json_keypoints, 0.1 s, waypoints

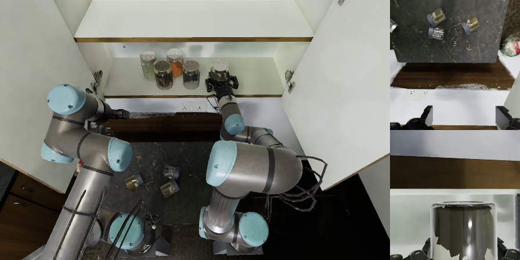R 639 -134 774, 99 14 0, -14 99 0, 80. L 377 299 782, 47 -1 -88, 0 100 -1, 87. Camera -111 -2 1432, 55 -2 -84, -2 -100 1
{"right": {"points": [520.3, -150.9, 774.0, 646.2, -183.3, 774.4, 631.9, -84.3, 774.3]}, "left": {"points": [320.1, 299.6, 887.6, 376.6, 352.3, 781.3, 377.0, 244.9, 782.5]}}

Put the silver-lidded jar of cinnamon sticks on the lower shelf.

{"right": {"points": [530.8, -148.7, 763.3, 653.7, -160.8, 763.4, 645.3, -102.3, 763.3]}}
